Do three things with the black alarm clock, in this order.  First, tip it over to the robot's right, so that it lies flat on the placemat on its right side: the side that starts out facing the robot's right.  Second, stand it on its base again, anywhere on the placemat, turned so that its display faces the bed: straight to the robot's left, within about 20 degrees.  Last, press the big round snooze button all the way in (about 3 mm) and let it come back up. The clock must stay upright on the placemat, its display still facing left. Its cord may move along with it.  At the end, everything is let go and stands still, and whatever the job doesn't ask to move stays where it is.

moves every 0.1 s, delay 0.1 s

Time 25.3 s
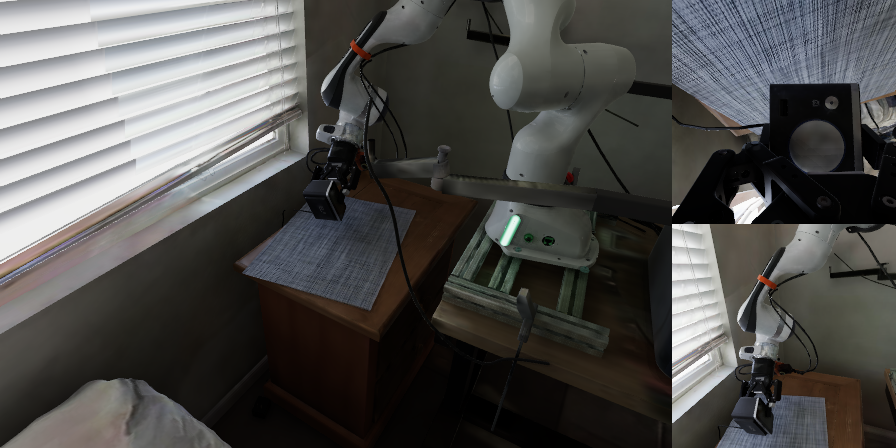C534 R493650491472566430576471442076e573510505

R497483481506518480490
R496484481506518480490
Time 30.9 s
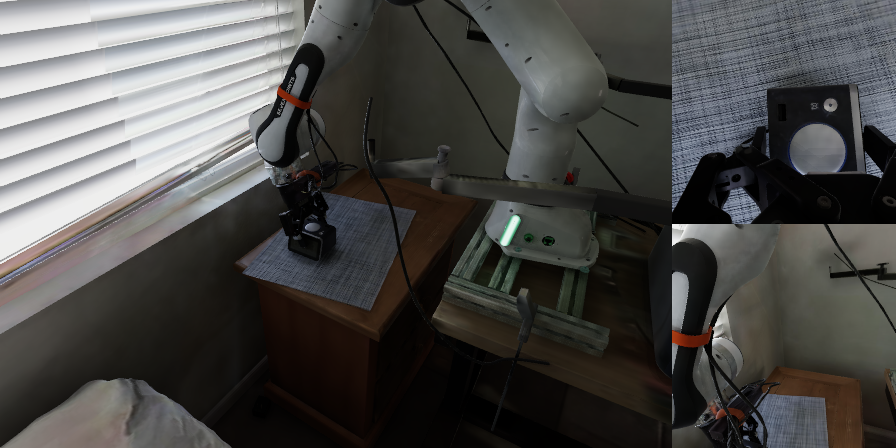C534 R487665471535591476443500418086e532511459

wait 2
R500493501501500502500
R500488501502500503500
R501478502504500507500
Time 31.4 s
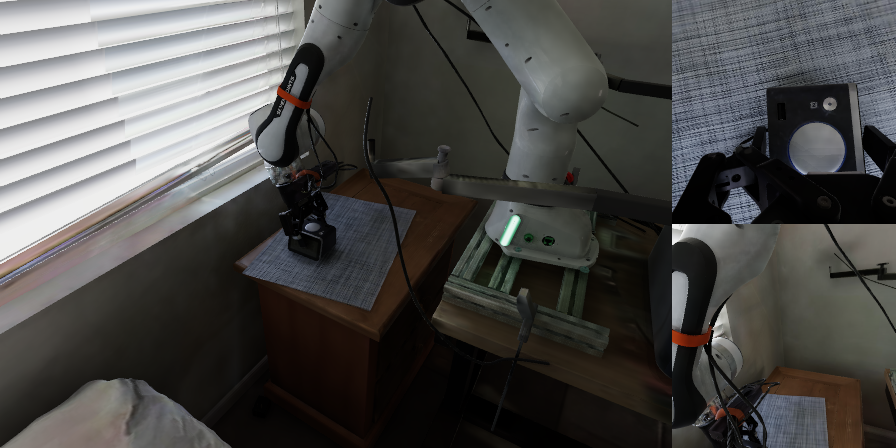C534 R487664471534591476443500418086e532510459

R503470502507500511500
R506465501510500514500
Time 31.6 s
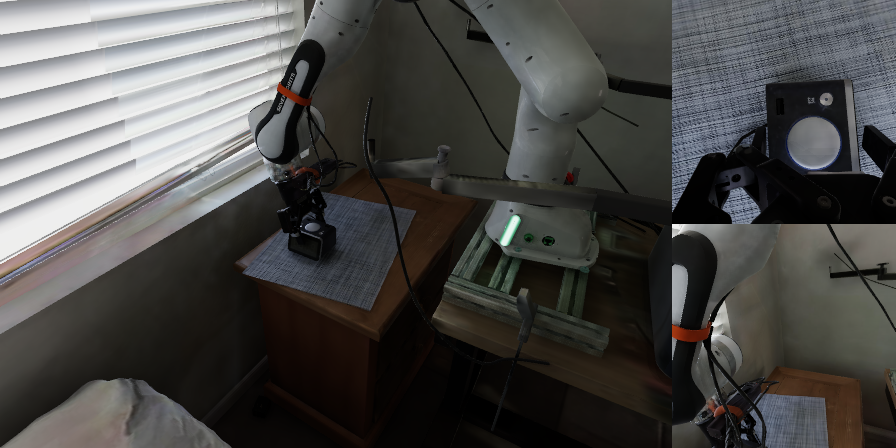C534 R485662472530593478442499418086e534507458

R509462500512500516500
R511467499511500513500
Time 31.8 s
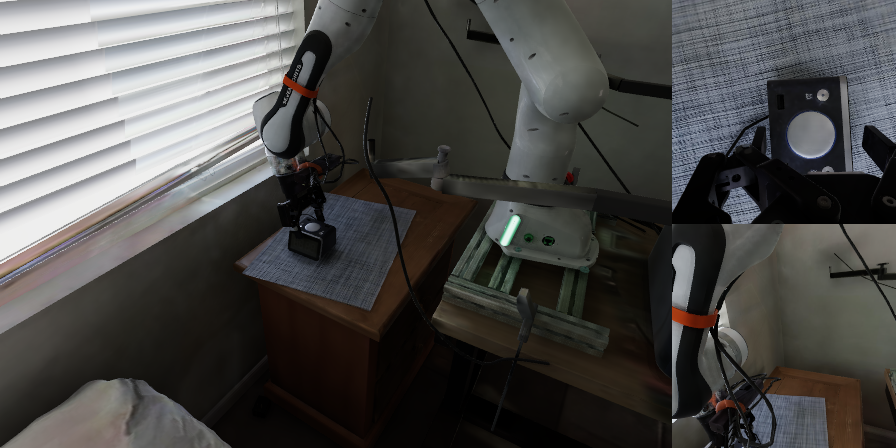C534 R484657472523596483442499418086e538502456

R513472498509499511500
R513482500506499507500
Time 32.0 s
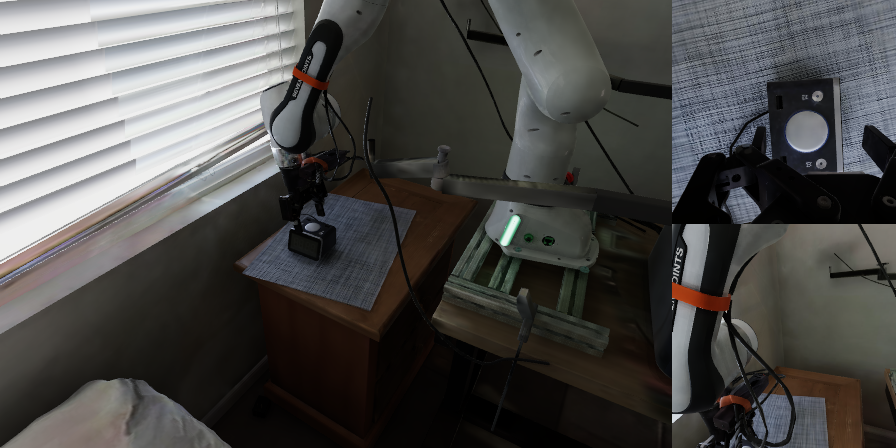C534 R484653472517598487442499419086e541498454

R511490501504499504500
R509495503503499502500
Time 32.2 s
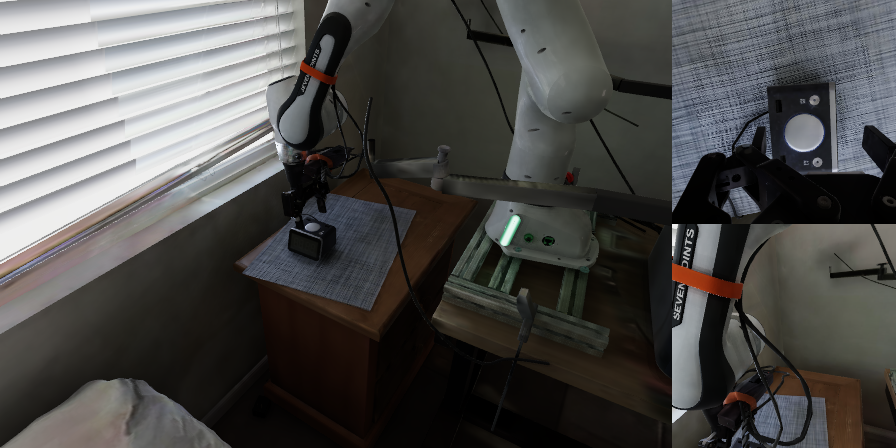C534 R486651471515598488442499419086e543495453

R507497503503499501500
R505498503503499501500
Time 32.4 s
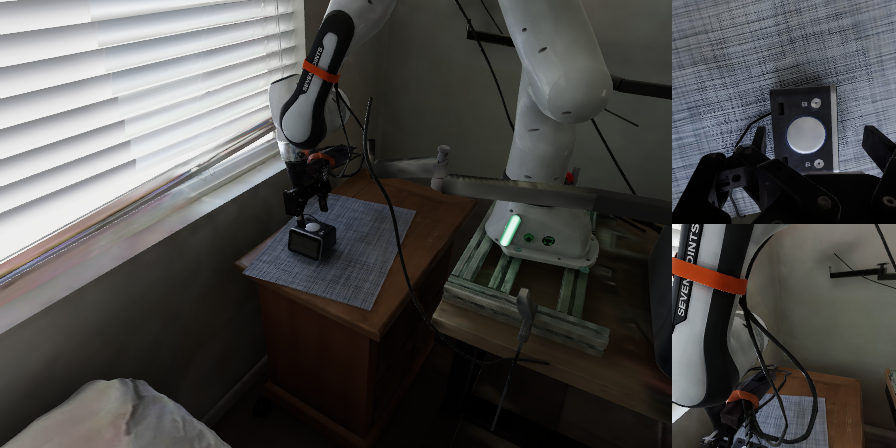C534 R486651471515598488442499419086e544495453

R504498502503499501500
R504498501
